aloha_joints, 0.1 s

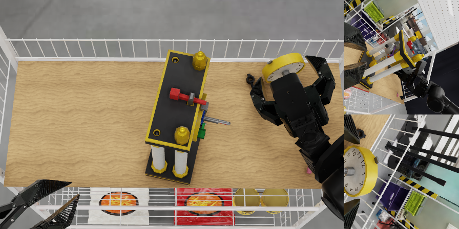R joints -56 -30 87 -62 -59 8 -24, 714 -183 52, 88 11 -45, 30 -87 38, 91. L joints -66 83 -115 -108 31 -35 6, 423 194 186, 62 -76 -20, -75 -50 -43, 20. Camera 238 30 1025, 35 0 -94, 1 -100 0
[-1.151, 1.440, -2.015, -1.882, 0.545, -0.616, 0.104, 0.22, -0.973, -0.531, 1.523, -1.078, -1.035, 0.141, -0.422, 0.97]

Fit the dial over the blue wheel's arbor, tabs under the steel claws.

[-1.151, 1.440, -2.015, -1.882, 0.545, -0.616, 0.104, 0.22, -0.969, -0.533, 1.525, -1.077, -1.034, 0.137, -0.421, 0.52]
